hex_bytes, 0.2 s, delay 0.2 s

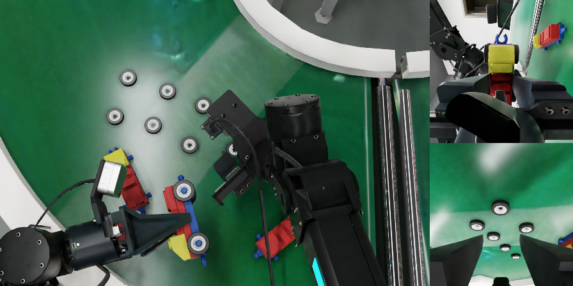R 34 689 170, -37 84 40, -73 1 -69, 44. L -45 618 53, 96 1 28, 0 100 -2, 31. Camera 750, 0 97 24, 100 0 0

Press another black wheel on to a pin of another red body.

81E7FA84180080080076B800800800800800800CDE
